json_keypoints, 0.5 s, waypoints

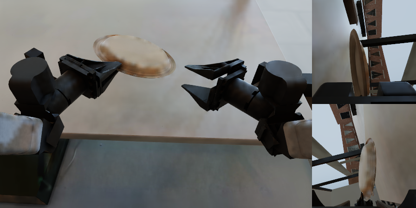R 431 -32 169, 73 67 -15, -24 5 -97, 48. L 458 136 170, 89 -44 -7, 0 -14 99, 8. Camera 61 36 533, 62 1 -78, 3 -100 1
{"right": {"points": [343.9, -112.5, 186.7, 439.6, -34.0, 202.1, 422.9, -30.3, 136.0]}, "left": {"points": [350.3, 189.3, 178.2, 457.7, 134.3, 183.9, 457.6, 138.2, 156.6]}}

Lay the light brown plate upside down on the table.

{"right": {"points": [345.0, -111.9, 185.3, 441.6, -34.6, 201.0, 425.1, -30.7, 135.0]}, "left": {"points": [347.8, 175.9, 163.2, 454.4, 121.1, 174.2, 453.2, 118.4, 154.4]}}
